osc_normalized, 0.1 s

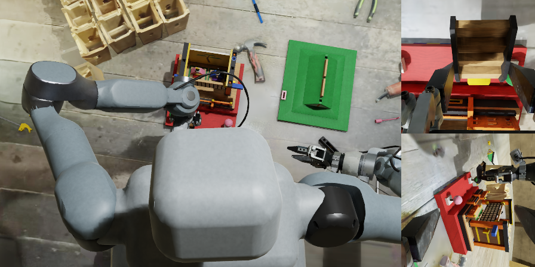R 169 -270 218, 27 88 -39, 20 34 92, 82. L 291 56 115, -4 -2 -100, 16 99 -2, 55. Camera 13 18 1544, 17 -1 -99, -3 -100 0

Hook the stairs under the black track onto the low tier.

[0.000, 0.000, 0.000, 0.000, 0.000, 0.000, -0.61, 0.044, -0.060, -0.041, 0.002, -0.011, -0.003, 0.72]
